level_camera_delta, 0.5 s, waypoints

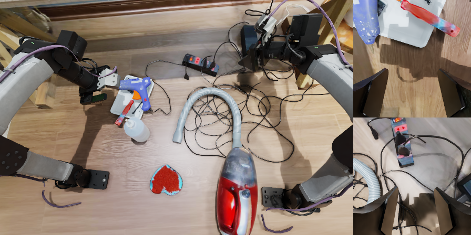R 243 560 429, -68 51 52, 61 0 79, 57. L -317 580 290, 33 95 1, 2 1 -100, 77. Camera 720, -4 95 31, 100 4 0

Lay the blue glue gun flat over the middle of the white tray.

R500500500500500500501 L501496492497500499501
